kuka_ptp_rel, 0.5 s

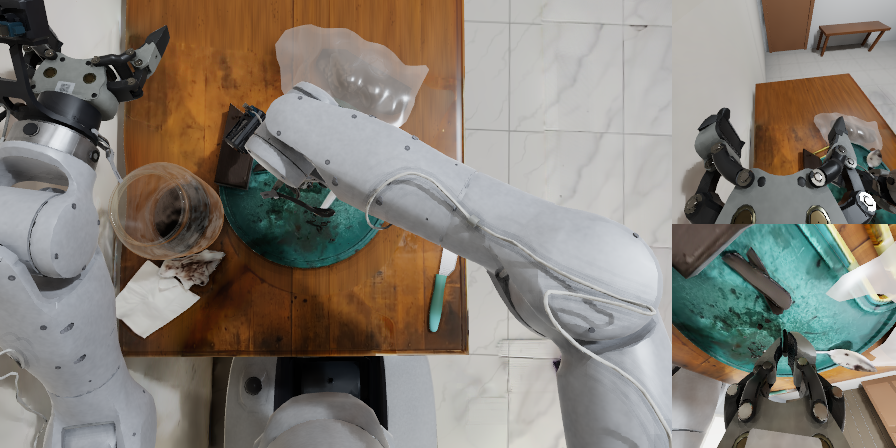R joints -5 -92 -13 -57 -2 9 73, 433 40 36, -1 0 -100, 80 -60 -1, 7. L joints 71 -81 -92 -118 76 -4 -53, 559 250 300, 96 -13 -26, -13 -99 -1, 121. Camera 310 -1 753, 5 0 -100, 0 -100 0

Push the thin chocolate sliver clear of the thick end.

R: PTP_REL {A1 0.39, A2 -3.30, A3 -2.87, A4 8.73, A5 -3.33, A6 -22.82, A7 -2.35}
R: GRIP(3.3)
